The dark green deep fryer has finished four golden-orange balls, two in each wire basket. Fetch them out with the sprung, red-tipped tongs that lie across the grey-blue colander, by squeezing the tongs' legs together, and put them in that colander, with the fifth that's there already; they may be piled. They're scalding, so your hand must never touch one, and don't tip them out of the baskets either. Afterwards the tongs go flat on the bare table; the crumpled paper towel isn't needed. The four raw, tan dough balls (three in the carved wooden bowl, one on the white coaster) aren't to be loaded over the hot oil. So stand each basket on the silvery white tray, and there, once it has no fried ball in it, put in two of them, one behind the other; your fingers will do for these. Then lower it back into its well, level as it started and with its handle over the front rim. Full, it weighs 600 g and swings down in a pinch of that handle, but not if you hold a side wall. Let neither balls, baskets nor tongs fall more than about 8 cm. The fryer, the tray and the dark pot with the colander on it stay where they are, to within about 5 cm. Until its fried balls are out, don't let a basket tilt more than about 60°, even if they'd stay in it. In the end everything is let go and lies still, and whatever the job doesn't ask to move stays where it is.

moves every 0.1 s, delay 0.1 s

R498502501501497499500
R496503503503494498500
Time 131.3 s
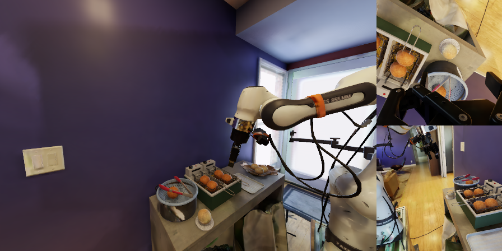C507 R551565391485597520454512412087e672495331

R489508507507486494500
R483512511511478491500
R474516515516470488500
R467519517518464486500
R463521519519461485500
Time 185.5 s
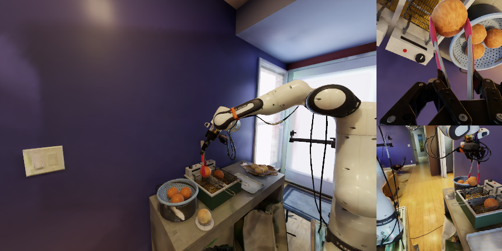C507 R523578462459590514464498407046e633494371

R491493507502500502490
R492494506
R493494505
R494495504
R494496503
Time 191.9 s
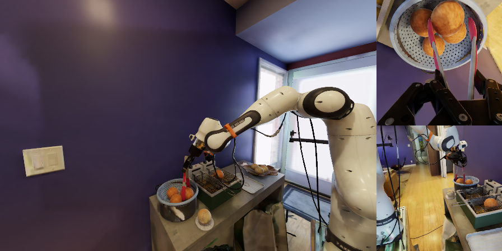C507 R494590428455589513466497406052e623497371

R517449518
R527462527
R542480541
R554492551501501500500
R565500558
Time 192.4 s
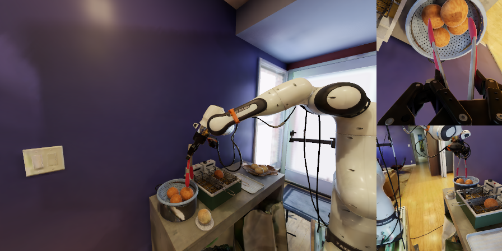C507 R502575435455588512466496406052e630493367

R571502560502502499500
R574501560
R573500558502502499500
R573499557
R572499557
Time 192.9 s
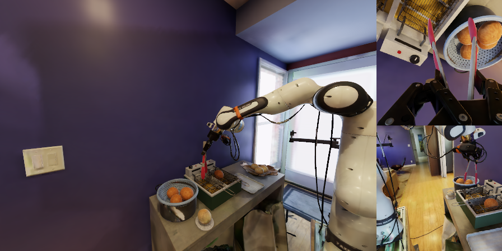C507 R528577459456589513464496407052e636492367

R569499556501501499500
R567499556
R558499551
R550497548
R538497542501501500500
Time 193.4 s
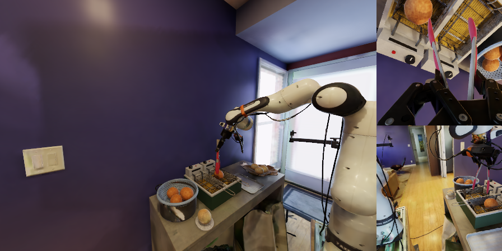C507 R556579479458590514463497407052e640492369

R529498539
R518499531
R510499526
R503498520
R500498516
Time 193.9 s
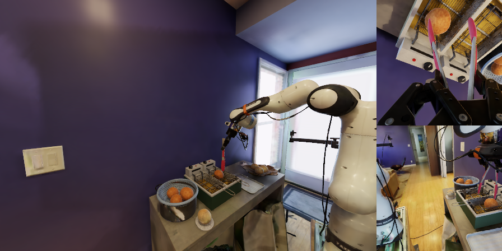C507 R567579487458590514463497407052e641492372

R498497513
R499497512
R499497512
R499497512
R499498511
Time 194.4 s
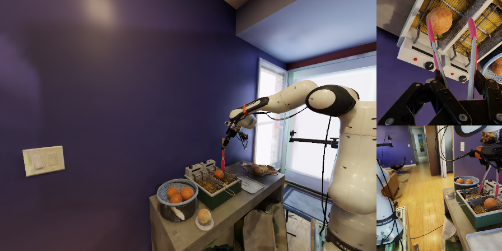C507 R567578488458589514463497407052e641493373

R500500508
R500501504
hold
hold
R499499498
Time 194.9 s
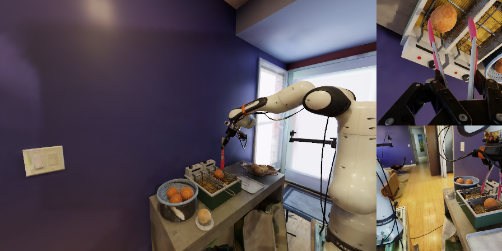C507 R567578491458589515462497407052e640493375

R500499498
R500499498
hold
hold
hold
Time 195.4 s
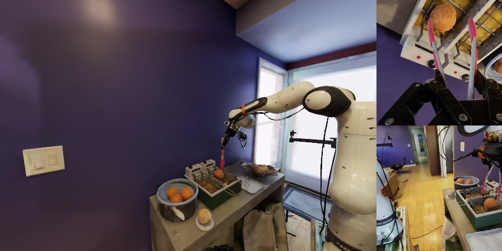C507 R566578491458589515463497407052e640493375

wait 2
R497501500
R492502502501501498500
R481505507502502497500
R471509512503503495500
R469517515503504495500
R470525518503504496500
R480530516503504498500
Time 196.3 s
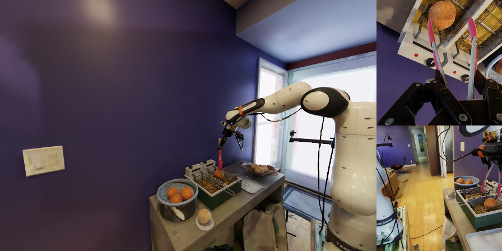C507 R560580491461591516463500407052e638494377

R489532515502504499500
R496529512502503500500
R498527509502503500500
R499525506502503500500
R499525504502502501500
